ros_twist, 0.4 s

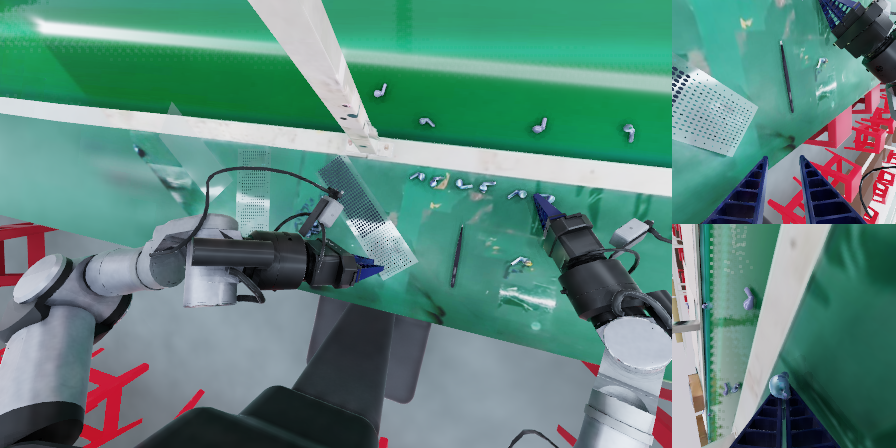R 451 -312 17, 76 34 -55, -45 -32 -83, 5. L 264 -34 141, 9 -72 -68, -10 -69 72, 29. Camera 365 -74 686, -8 23 -97, 21 -95 -24

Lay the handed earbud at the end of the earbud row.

right_twist: {linear: {x: 0.001, y: 0.000, z: 0.001}, angular: {x: 0.00, y: 0.00, z: 0.00}}
right_gripper: {position: 0.020}
left_twist: {linear: {x: 0.000, y: 0.000, z: 0.000}, angular: {x: 0.00, y: 0.00, z: 0.00}}
left_gripper: {position: 0.028}
